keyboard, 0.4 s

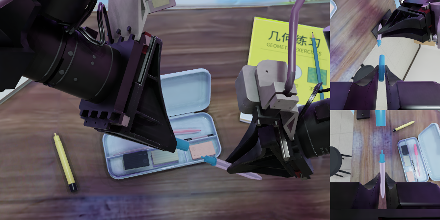R 115 476 143, -84 53 -9, -3 14 99, 8. L 24 409 151, 80 60 -6, 54 -76 -36, 11. Camera 699, 6 91 41, 100 -6 0

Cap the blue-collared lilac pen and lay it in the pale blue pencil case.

R> x8 L> d5 f4 x11
